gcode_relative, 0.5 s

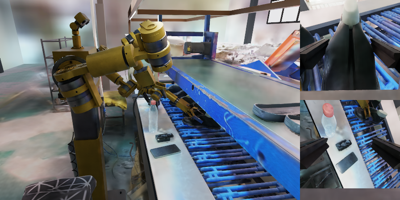R 383 -148 274, 44 32 -84, 87 -38 32, 91. L 755 15 45, 75 -44 -50, -51 -86 0, 87. Camera 204 -1148 644, 13 93 -34, 99 -14 0

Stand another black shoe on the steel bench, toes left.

T1 G91 G1 X0.0 Y0.0 Z0.0 A0.0 B0.0 C0.0 S90.8
T2 G91 G1 X-23.3 Y24.0 Z54.2 A0.1 B-0.1 C-0.1 S46.5
